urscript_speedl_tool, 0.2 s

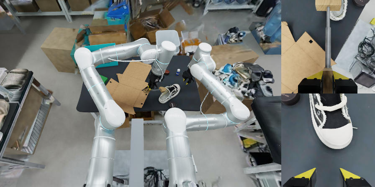R 416 1165 855, -12 99 -5, -43 -1 90, 37. L 51 1020 685, -27 95 -13, 43 0 -90, 14. Camera 1266, -2 85 53, 100 2 0

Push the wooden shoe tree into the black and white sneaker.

speedl(in_tool([0.013, 0.023, 0.004, 0.05, 0.01, -0.17]), a=5) # right
rq_move(148) # right
speedl(in_tool([-0.014, 0.051, 0.007, -0.04, 0.01, -0.15]), a=5) # left
rq_move(255) # left
